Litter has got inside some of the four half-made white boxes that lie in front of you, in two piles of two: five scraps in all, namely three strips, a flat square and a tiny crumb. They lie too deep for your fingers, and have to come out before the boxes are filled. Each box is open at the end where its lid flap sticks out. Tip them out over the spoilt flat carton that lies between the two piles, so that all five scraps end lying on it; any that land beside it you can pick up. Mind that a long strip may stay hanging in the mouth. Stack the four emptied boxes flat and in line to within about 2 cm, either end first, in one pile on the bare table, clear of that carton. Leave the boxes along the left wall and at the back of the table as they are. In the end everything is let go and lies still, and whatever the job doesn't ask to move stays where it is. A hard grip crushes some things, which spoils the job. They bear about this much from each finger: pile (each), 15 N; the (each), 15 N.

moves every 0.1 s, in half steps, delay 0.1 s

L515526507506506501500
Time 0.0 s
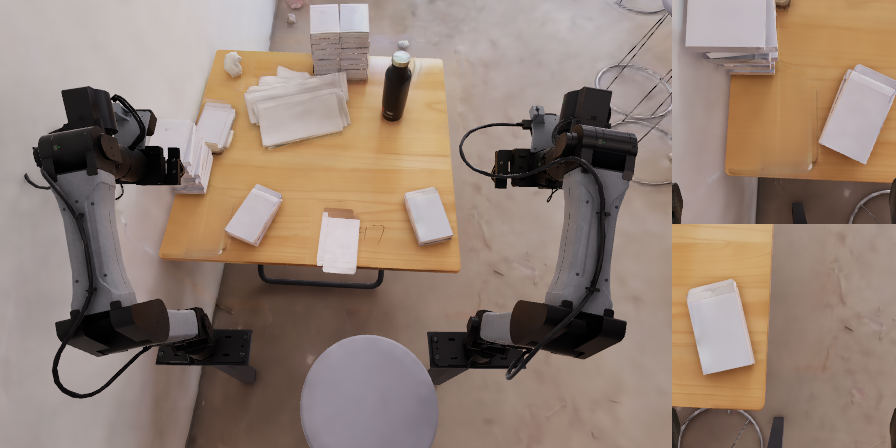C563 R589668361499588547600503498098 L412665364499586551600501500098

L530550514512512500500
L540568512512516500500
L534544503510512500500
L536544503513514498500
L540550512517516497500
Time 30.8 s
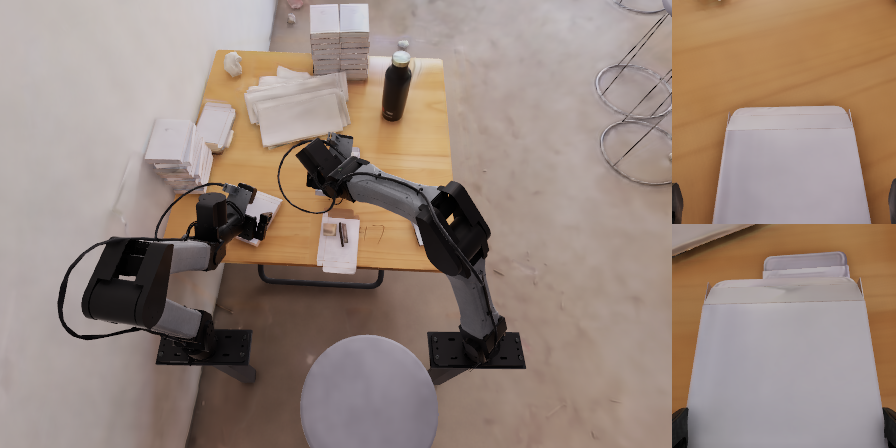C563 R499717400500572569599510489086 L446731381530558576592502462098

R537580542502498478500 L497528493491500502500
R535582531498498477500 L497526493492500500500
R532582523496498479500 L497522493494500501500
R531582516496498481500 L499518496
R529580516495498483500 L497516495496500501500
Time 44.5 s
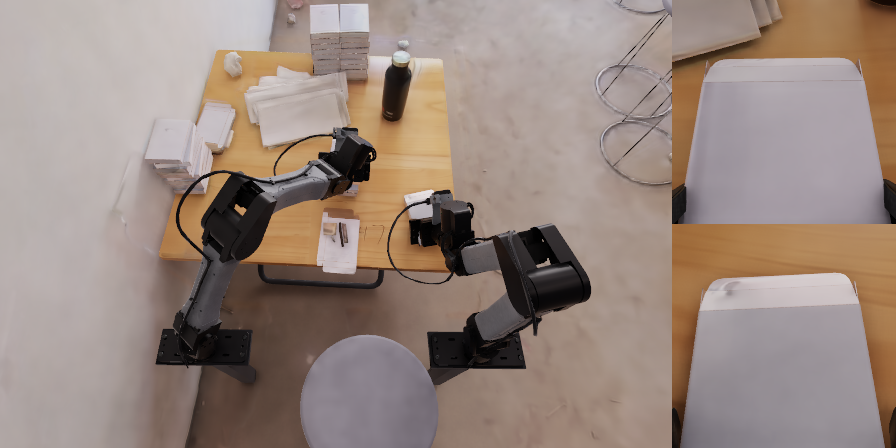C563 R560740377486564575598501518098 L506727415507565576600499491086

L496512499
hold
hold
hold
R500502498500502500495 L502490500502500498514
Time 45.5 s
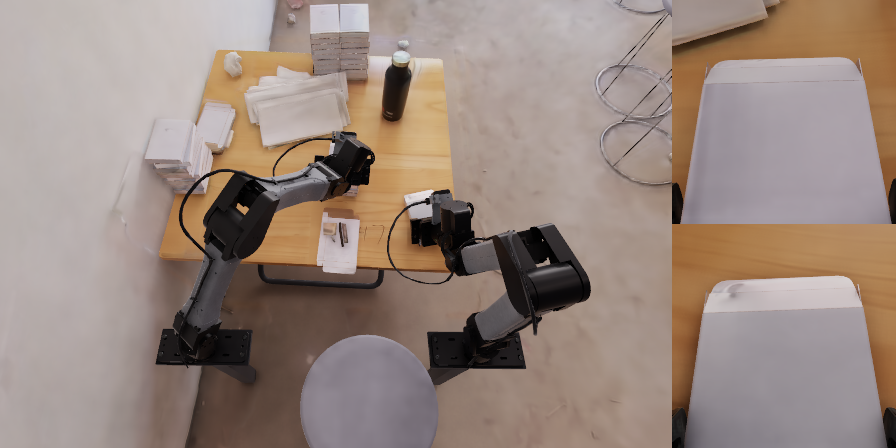C563 R559740377486564576598501518090 L505729415506566575600501491098

R502502498498502500495 L506372503520500481500
R500500498500500500495 L504382503518500483500
R500500498500500500495 L476412487514506489500
R500500498500500500495 L448436474512514492500
R500500498500500500509 L427448465511522496500
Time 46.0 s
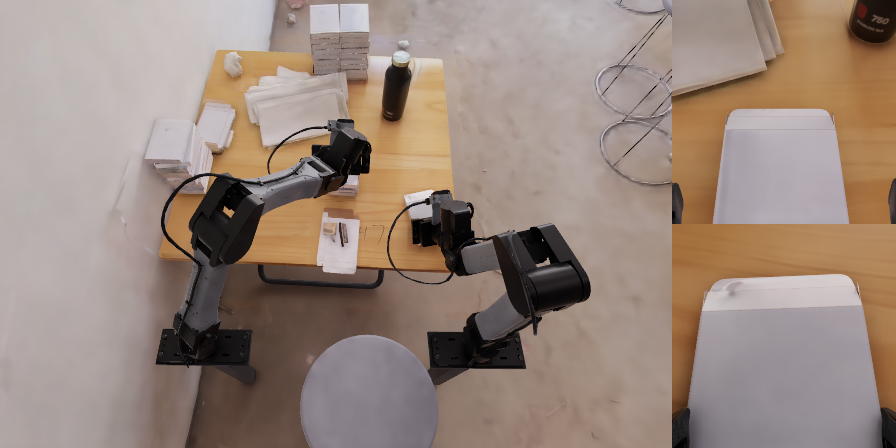C563 R560740377486564575598501518085 L504716414511559580599495490098

L448452476509520496500
R500488502504500501500 L455454471509524498500
R499474506508500502500 L454458463509528498500
R498464510512500502500 L443460456509532498500
R480442508515502505500 L440454462509530496500
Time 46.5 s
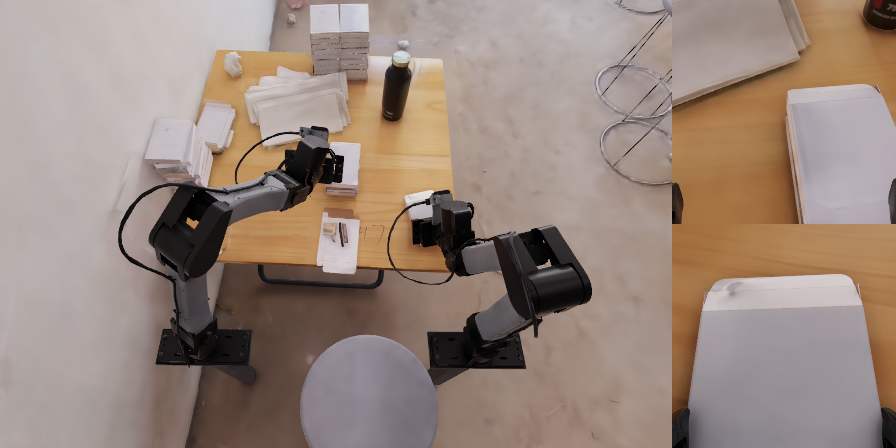C563 R560739377485564576598501518086 L488714408518556581598497480098

R461430503517502505500 L448454461509532496500
R447416502519504506500 L455458461509534496500
R464432509517506505500 L477464469509528496500
R460440505511512504500 L476464467509530496500
R448446496507514505500 L469466459511532494500
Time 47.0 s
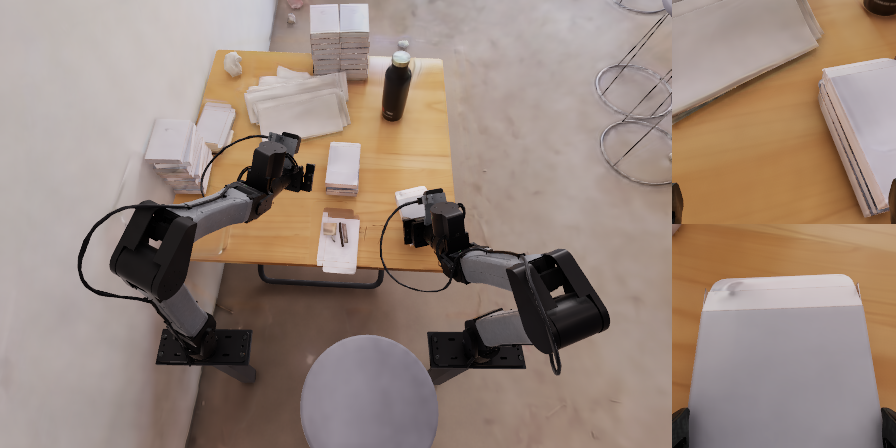C563 R552731373483561578598501520086 L474711403528554579595498468098

R438440494509514506500 L459464459511532494500
R438440494509520508500 L464460456513534494500
R435448489507524507500 L470460453513538494500
R435452489507526507500 L473464452513538494500
R434454491508528510500 L477464451514538492500
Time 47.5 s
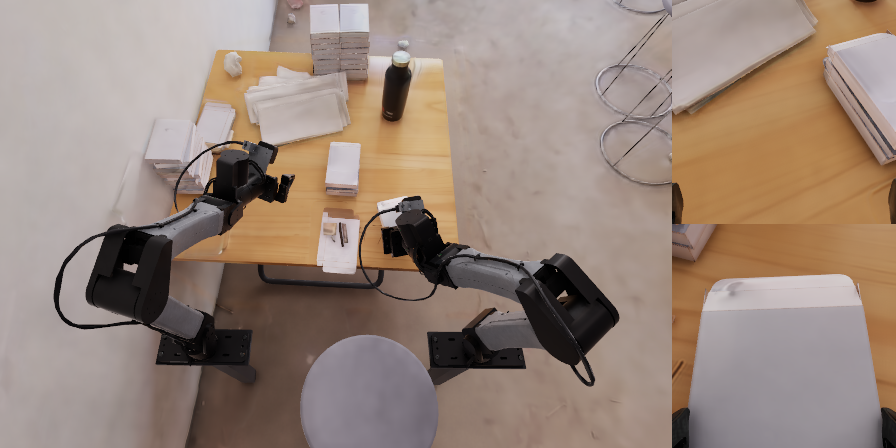C563 R538728365486566574598500519086 L461710396538552577590499456098

R433464489506530509500 L478466447514540492500
R433468489506530511500 L482468448512540492500
R429466490506530513500 L486468444512542492500
R423464487506530513500 L493470442512544492500
R421464487505528515500 L495468442512542492500
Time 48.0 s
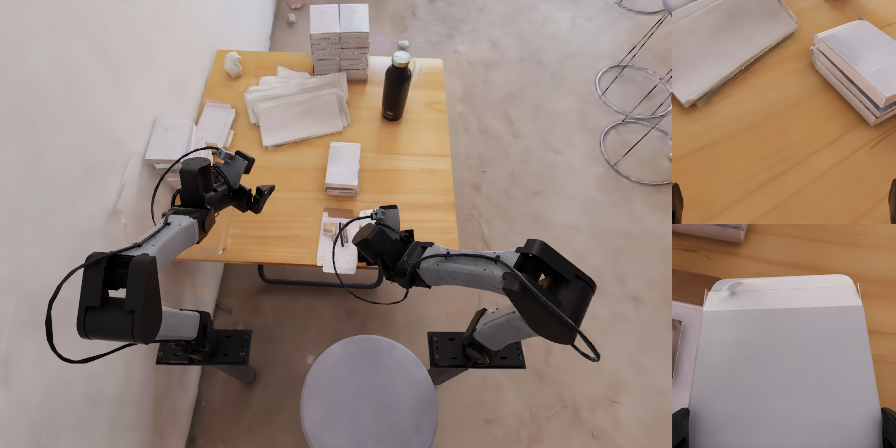C563 R525727357495570571600498509086 L451708388551548571582499443098

R417466486505528517500 L499466443512544490500
R416468484505528517500 L501466441514544489500
R416472484503526517500 L505466444516542489500
R412474481499526518500 L505464442516542489500
R410474480495526517500 L506462440516542489500
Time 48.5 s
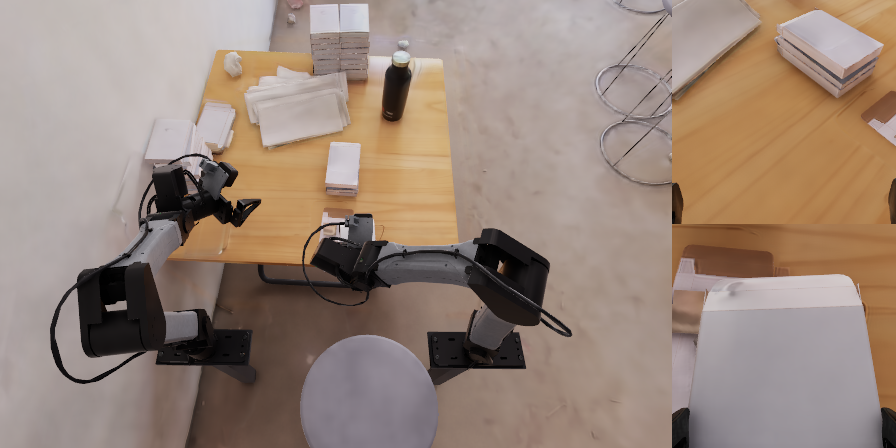C563 R511726350504574567600497497086 L446708379565546561570496429098

R416476484496522520500 L505458452518538489500
R424480483486522520500 L504448456525540489500
R436484481475520515500 L502440460529540489500
R449488488466518516500 L499440465531538490500
R464492495462514515500 L499444473533536490500
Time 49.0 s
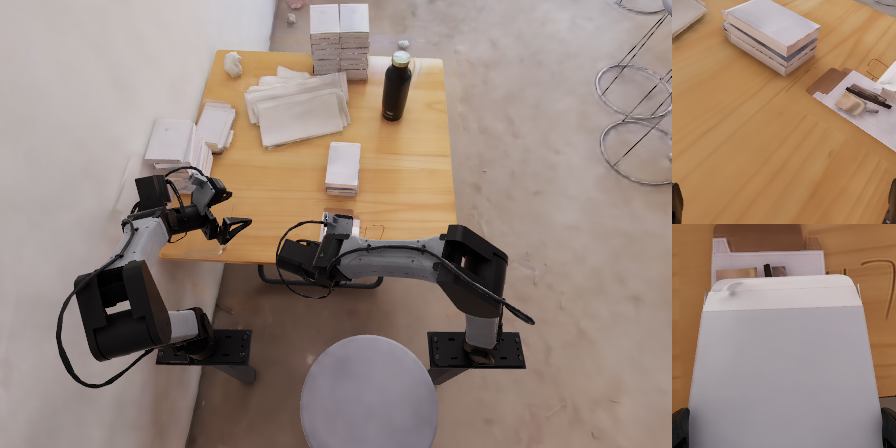C563 R499723345510582557599499485086 L443708367577544546556488418098

R477494504458508516500 L498448481534532490500
R481496513456506516500 L496452487536528493500
R481494515454500516500 L496454491536524493500
R477494514452496515500 L495456493536522493500
R475492515454492517500 L493458497534520494500
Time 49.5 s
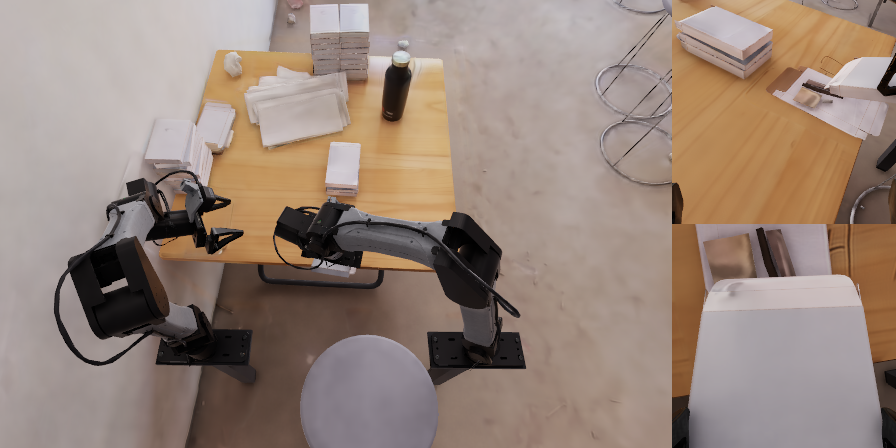C563 R499721347508595531597499476086 L442706360586539534542487410098

R472490517454492517500 L493460497534518494500
R474488517453492519500 L493464505533512496500
R472488519455492520500 L495468513531506498500
R474488517455490520500 L499468518525502497500
R475488515457490520500 L499470516516500493500
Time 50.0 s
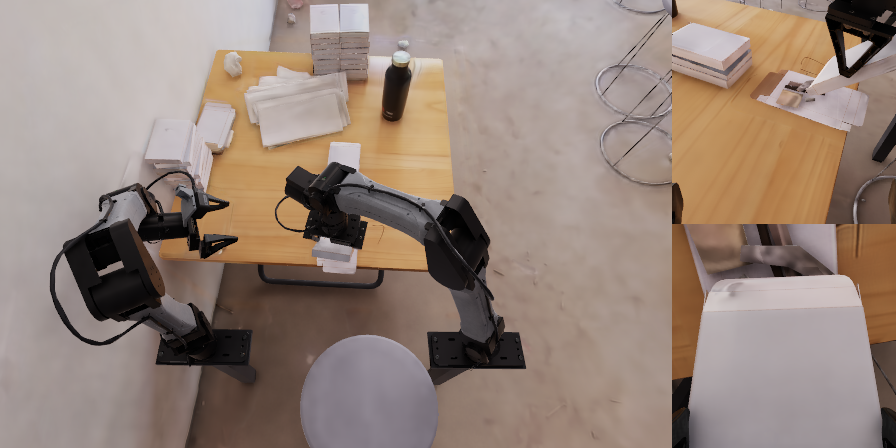C563 R499720350503600501597497475086 L441704357589536528532494406098

R478488506468490518500 L499470514512498492500
R480486496477490514500 L501470515510498492500
R482474488492490511500 L500474512507498493500
R480466488505492507500 L501482506505498495500
R483472495509494506500 L501492504
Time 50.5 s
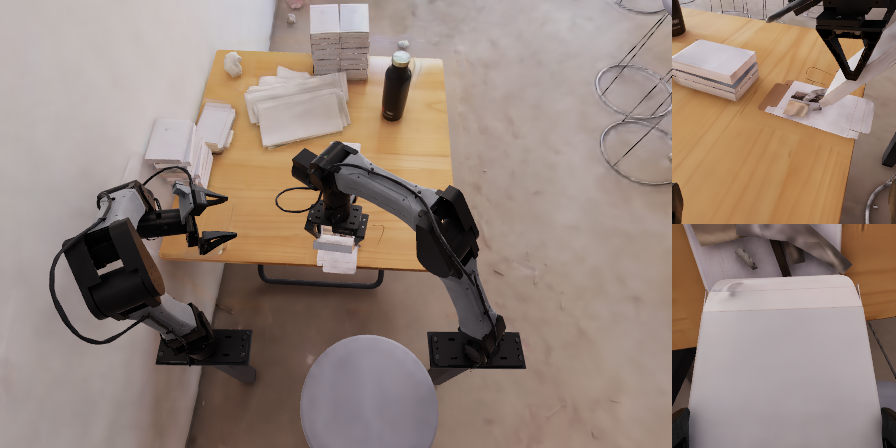C563 R500718350500599483598497478086 L440702358590533530532498405098

R482462497515494507500
R484452499519496506500
R485446503521498506500
R487446506523500507500
R488452510521500506500
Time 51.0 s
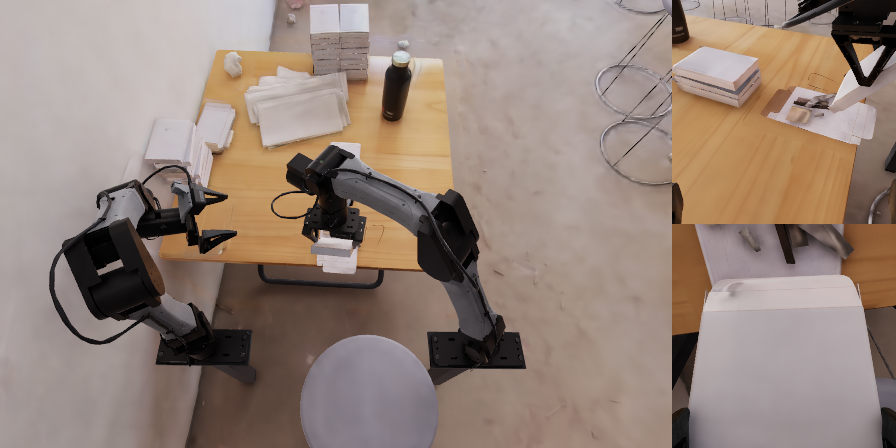C563 R498715347501599486598496481086 L441700359590531531533499405098

R490452510521500506500
R492454509524500505500
R493450507526500503500
R493452507524502503500
R494462509520502504500
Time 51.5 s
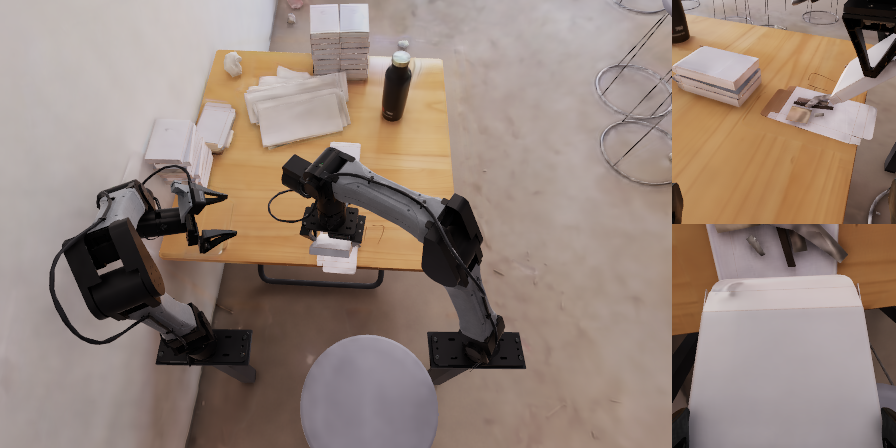C563 R498712347503600494598496481086 L440700359590531531533499406098

R493468513515502505500
R494470511513500507500
R492470511511500508500
R492470509511500508500
R492474509509500508500
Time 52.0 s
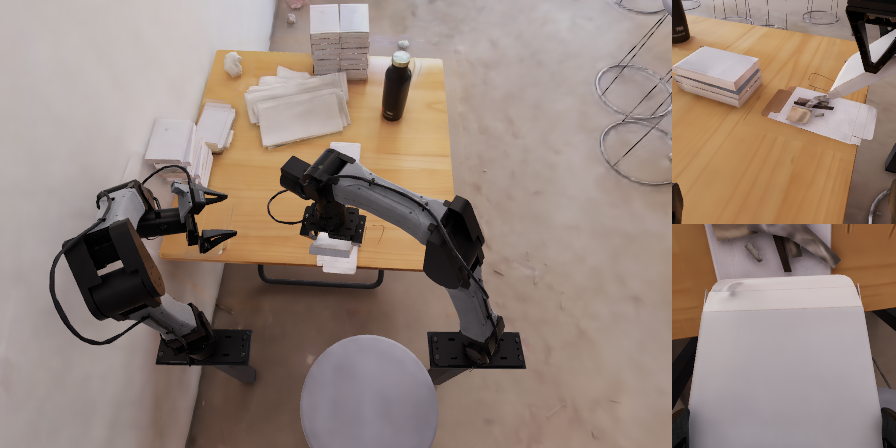C563 R498710347504600498598496480086 L440700359590531531533499406098

R493480507507500505500
R495490503
hold
hold
hold
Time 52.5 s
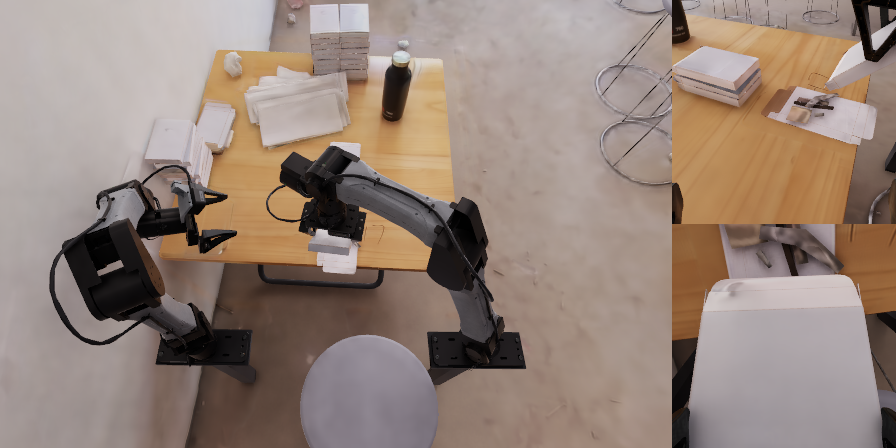C563 R498707348501600502598499480086 L440700359590531531533499406098

hold
R502504531513498498500
R504508562525496495500
R509508561524496492500
R515512570529494489500
R518516587533494488500
R522520576527496487500
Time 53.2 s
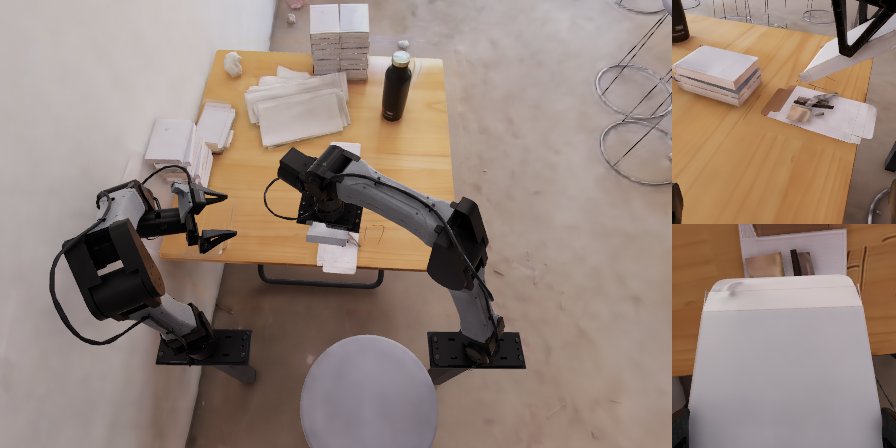C563 R496706357499598518598504481086 L440700359590531531533499406098

R530528575526496483500
R529536579528494481500
R532540565522494480500
R538542566523496478500
R536542576525496478500
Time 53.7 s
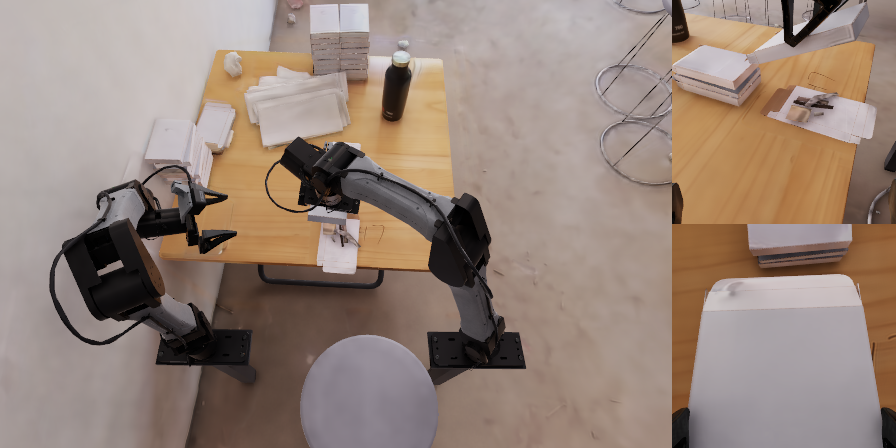C563 R496706373500592539598507484086 L441700359590531531533499406098

R534538557518496479500
R538542558517496477500
R534550564518496479500
R534556574518496479500
R541562573517496475500
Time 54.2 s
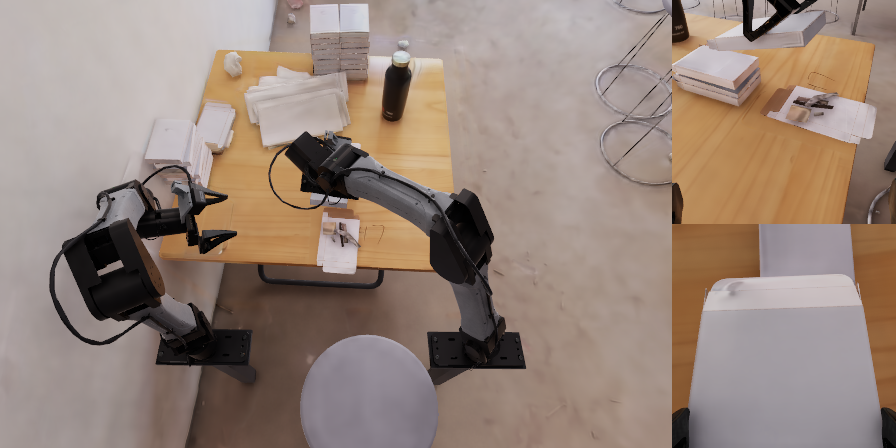C563 R497706387500582557599510486086 L441700359590531531533499406098

R540566569513496474500
R537578560507496473500
R536582554505496474500
R535580552505496476500
R534580547503496476500
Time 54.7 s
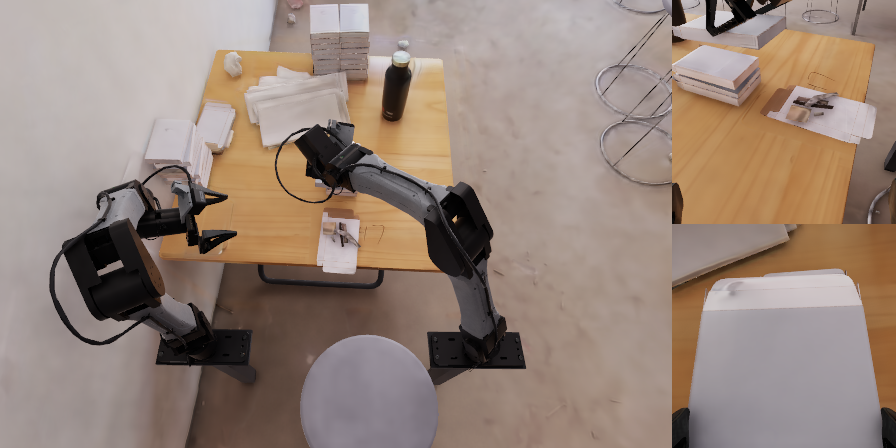C563 R499707400501572569599510488086 L441700359590531531533499406098

R532582543501496476500
R530584532498496477500
R528586522496498479500
R527586518494498480500
R527586518493498482500
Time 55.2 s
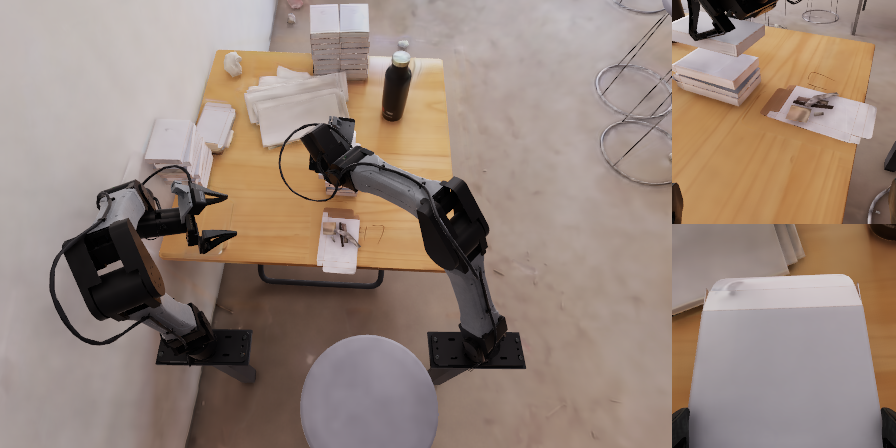C563 R501711410502565576599508490086 L441700359590531531533499406098

R528586516493498482500
R528584514491500482500
R527582509491500482500
R525580509491500484500
R527576509493500484500
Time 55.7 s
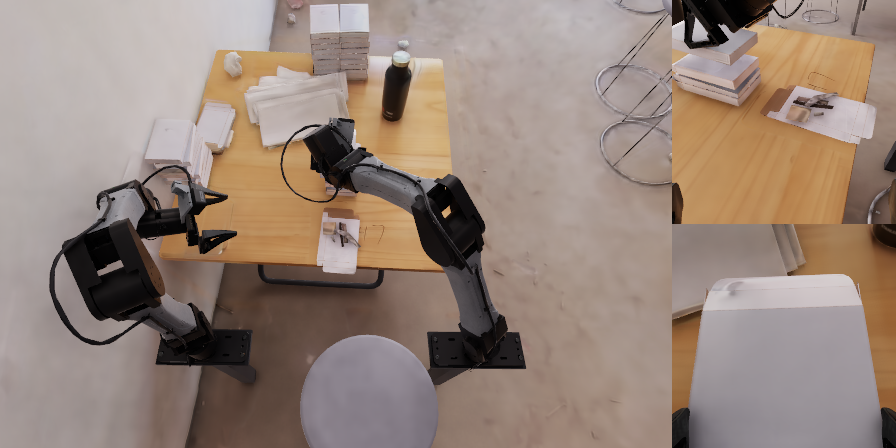C563 R501714413502563578599507491086 L441700359590531531533499406098

R526578511493500484500
R527578505491500484500
R526578501489500484500
R525572497489500484500
R525570497489500486500
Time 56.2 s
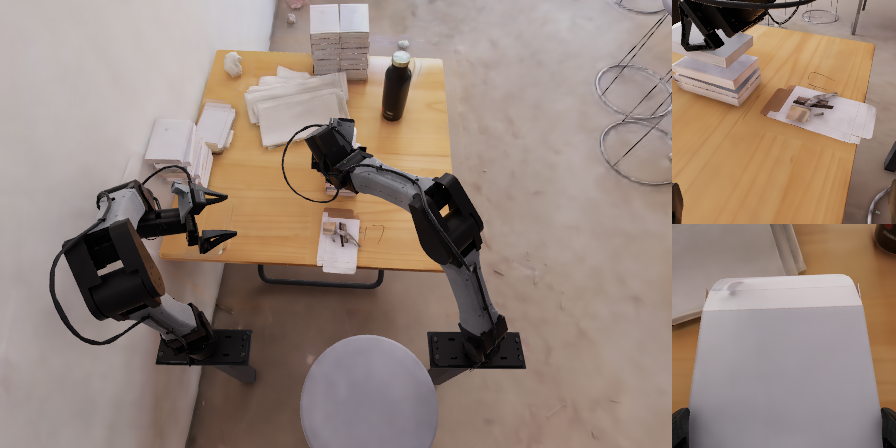C563 R501716415502561579599507492086 L441700359590531531533499406098

R525570497489502486500
R523568496489502486500
R519558496490500488500
R513534496493500493500
R504508499
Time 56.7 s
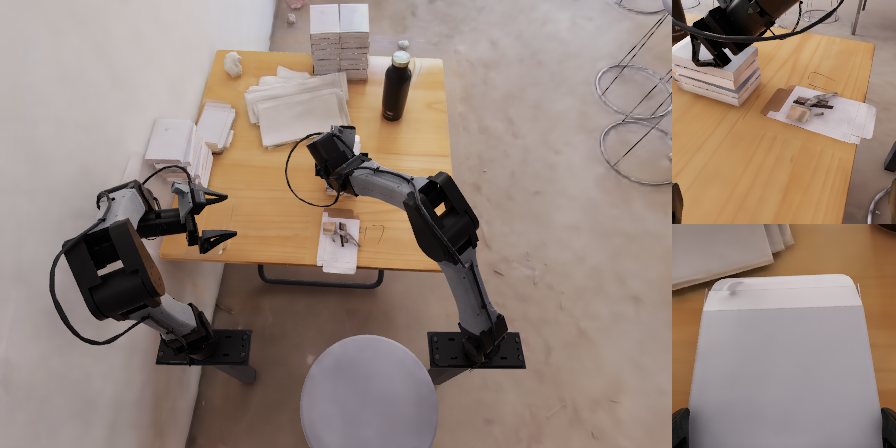C563 R504723415506564576600501491086 L441700359590531531533499406098

R500496502
R500496502
R500496502
R500496502
R498496502
R498496502
R498496502
R498496502
R498496502
R498496502
R498496502
R498496502
R498496502
R498496502
hold
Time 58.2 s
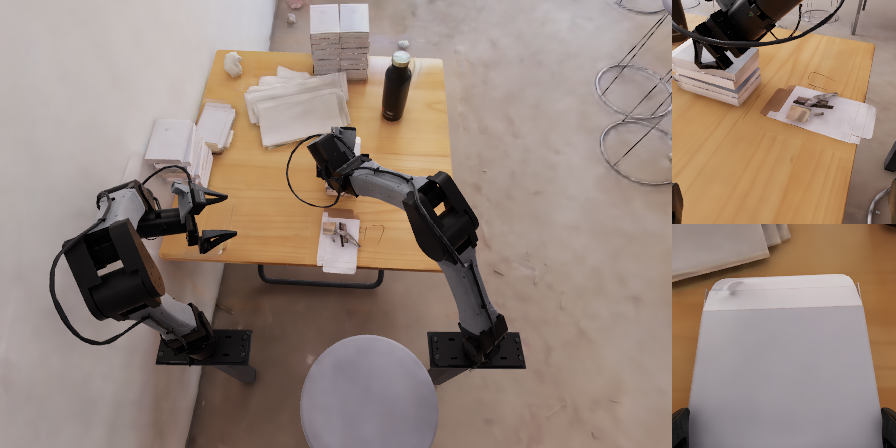C563 R505725415507565576600499491086 L441700359590531531533499406098

hold
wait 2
R500494500502500502514
R500486502504500503513
R500460502507500505507
R498432502510500510500
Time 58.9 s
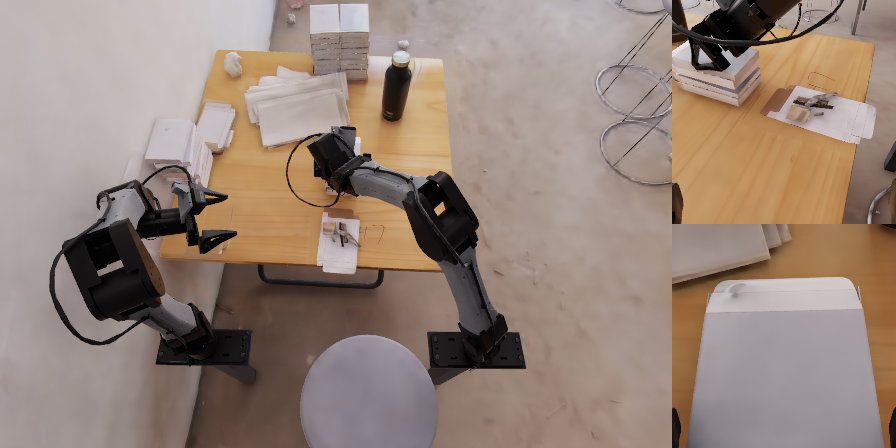C563 R504724415507565576600500491098 L441700359590531531533499406098

R498402502516500513500
R498374502521500518500
R500366500523500519500
R500376498521500518500
R503408486512500511500
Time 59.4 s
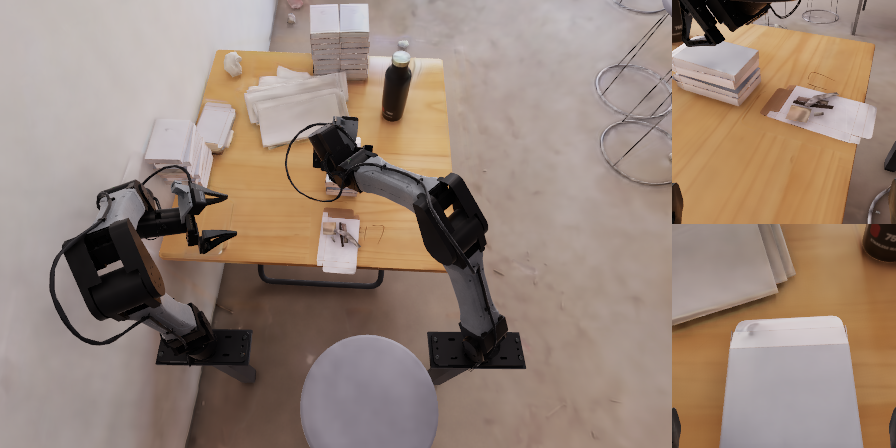C563 R504712415503560580599506492098 L441700359590531531533499406098

R502434478507500505500
R501446474505500505500
R501448476505500505500
R498450471505500505500
R496454471505500505500
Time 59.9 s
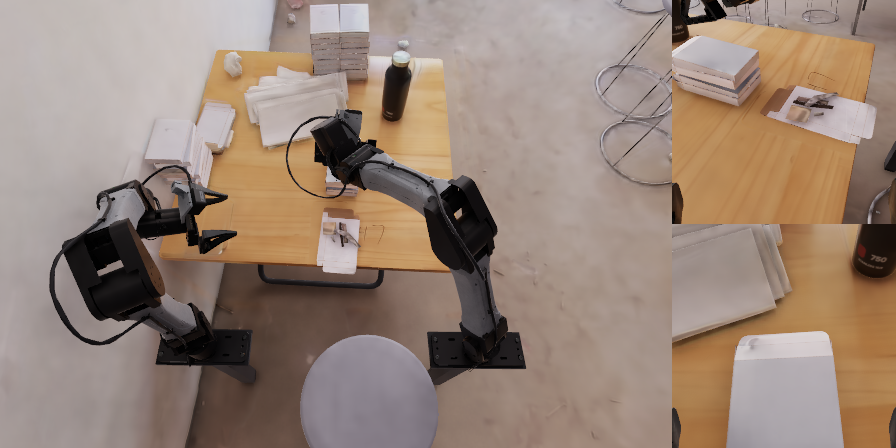C563 R505706414504559581599506491098 L441700359590531531533499406098

R496456471503500505500
R498460469
R499460475505500505500
R498460481507500507500
R500464482505500505500
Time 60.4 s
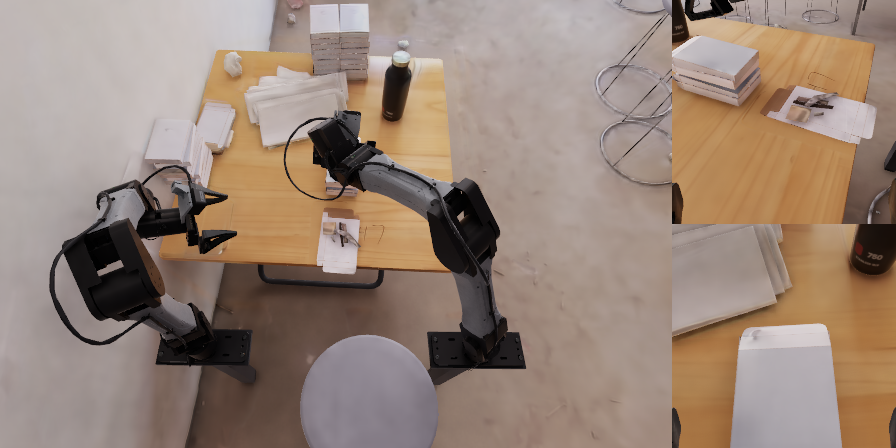C563 R505704411504560580599506491098 L441700359590531531533499406098

R501470484503500505500
R499472484503500505500
R499470485505500507500
R500474488505500505500
R502490490
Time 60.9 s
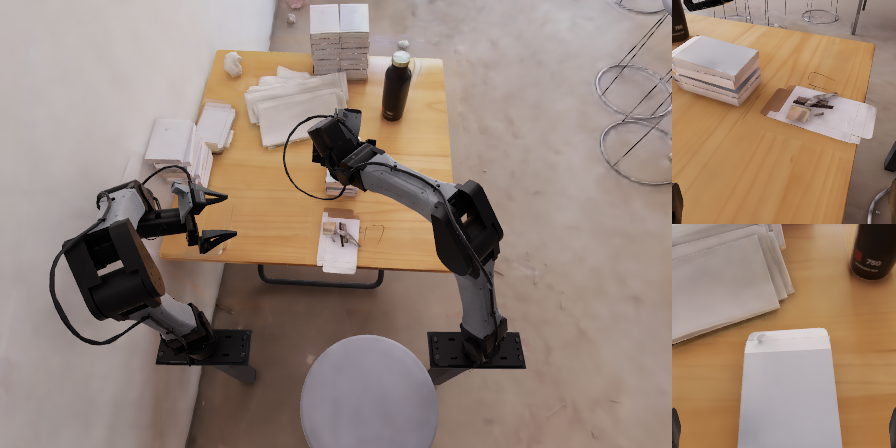C563 R505700410503558581599508491098 L441700359590531531533499406098

R501506496
R500512498
R500508500
R498506502
R498504502
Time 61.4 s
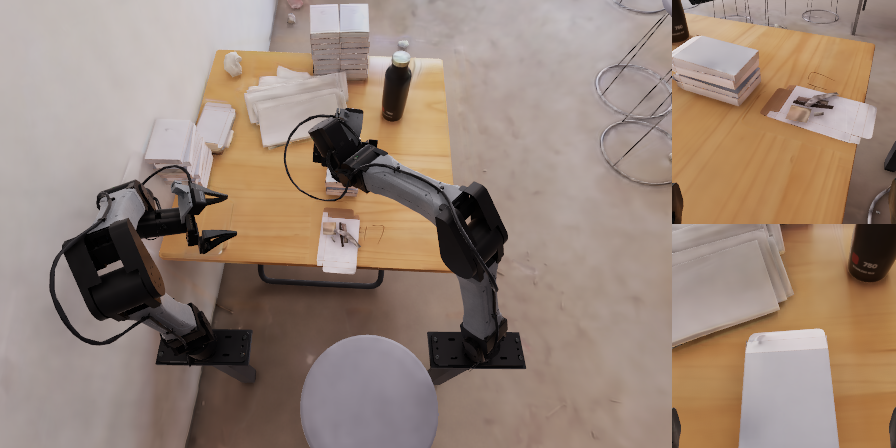C563 R505699409503558582599508491098 L441700359590531531533499406098

R500504502
R498504502
R500506500
R500506500
R500504500
R500506500
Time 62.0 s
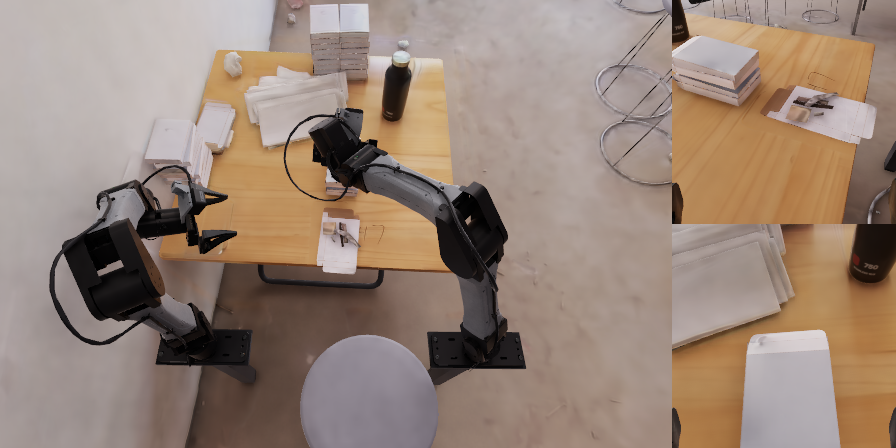C563 R505699409502557582599509491098 L441700359590531531533499406098

R500506500
R500506500
R500504500
R500504500
R500504500
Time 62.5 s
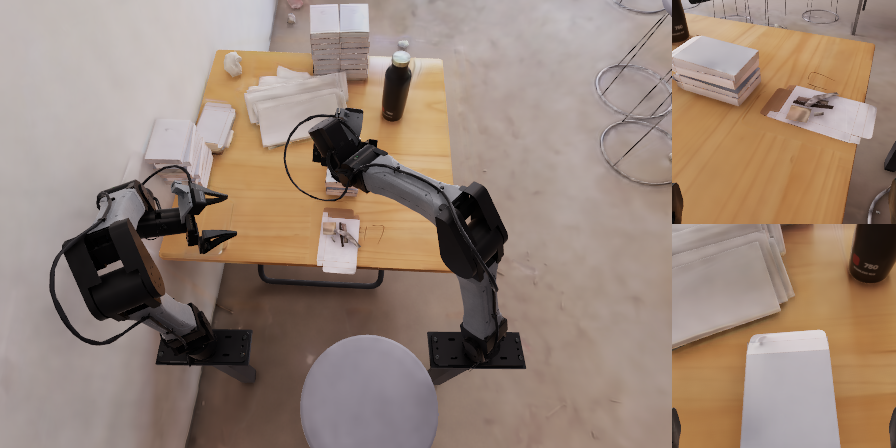C563 R505699409502557582599509491098 L441700359590531531533499406098

R500504500
R500504500
R500504500
R500504500
R500504500
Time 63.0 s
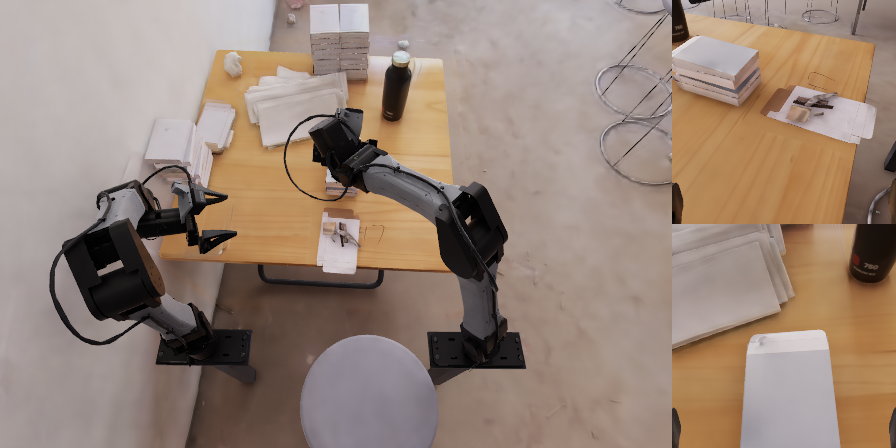C563 R505699409502557582599509491098 L441700359590531531533499406098

R500504500
done
